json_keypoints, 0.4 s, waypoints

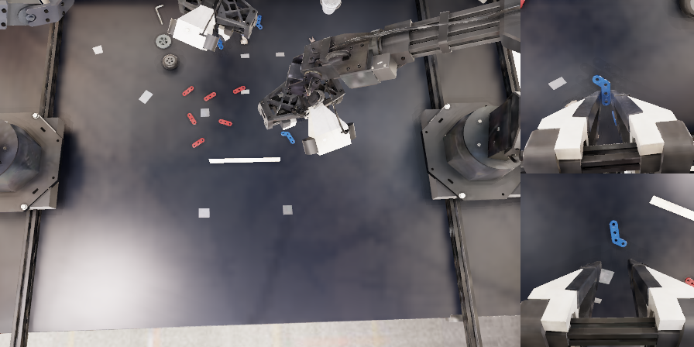R 66 -97 54, -2 7 -100, -36 93 8, 26. L 270 45 43, 0 2 -100, 42 91 2, 8. Camera -232 -22 785, 25 -1 -97, -3 -100 0
{"right": {"points": [68.0, -106.3, 174.1, 73.9, -118.7, 52.8, 57.5, -76.1, 56.2]}, "left": {"points": [269.5, 43.0, 163.1, 275.6, 57.9, 43.4, 263.8, 32.2, 42.9]}}

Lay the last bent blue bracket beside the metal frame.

{"right": {"points": [52.0, -104.9, 144.5, 59.9, -120.2, 23.5, 37.7, -79.0, 25.8]}, "left": {"points": [292.5, 30.9, 159.9, 297.0, 42.7, 40.1, 290.1, 21.5, 39.8]}}
